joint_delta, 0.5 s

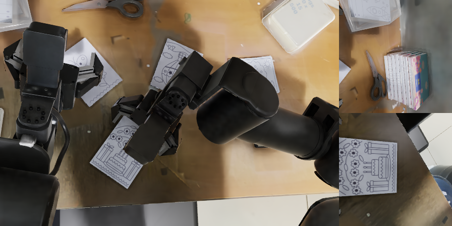R joints -34 -19 70 -115 35 28 94, 217 77 26, -32 24 -92, 60 80 0, 106. L joints 21 12 11 -160 23 78 4, 363 225 132, 81 -12 -57, -15 -99 0, 107. Camera 147 200 706, 17 -27 -95, -4 -96 27

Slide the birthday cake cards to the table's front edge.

R503509525512517504484501
